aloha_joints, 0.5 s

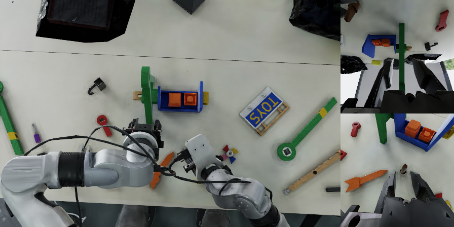R joints -25 -27 24 -34 68 73 -39, 257 -22 27, 58 41 -71, 58 -82 0, 29. L joints -85 63 -78 -39 46 1 -82, 291 88 123, 65 3 -76, -5 100 0, 37. Camera 145 19 834, 24 2 -97, 10 -100 0
[-1.482, 1.102, -1.358, -0.675, 0.800, 0.021, -1.426, 0.46, -0.434, -0.469, 0.418, -0.598, 1.180, 1.281, -0.676, 0.36]

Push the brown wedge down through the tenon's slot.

[-1.482, 1.102, -1.358, -0.675, 0.800, 0.021, -1.426, 0.49, -0.442, -0.469, 0.483, -0.545, 1.082, 1.210, -0.615, 0.37]
